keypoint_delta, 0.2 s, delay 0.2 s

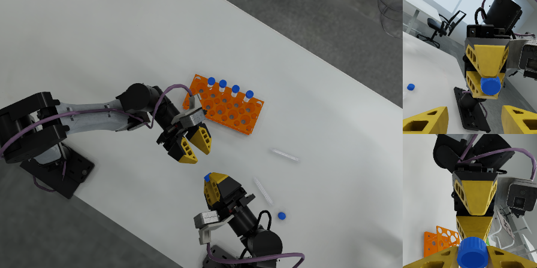R 24 729 -38, -59 11 80, 38 -83 40, 20. L -4 739 21, 64 -8 -76, -65 -59 -48, 40. Camera 971, 0 100 9, 100 0 0

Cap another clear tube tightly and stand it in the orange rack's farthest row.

R500500500505488505495509495 L496499486489496495499498497
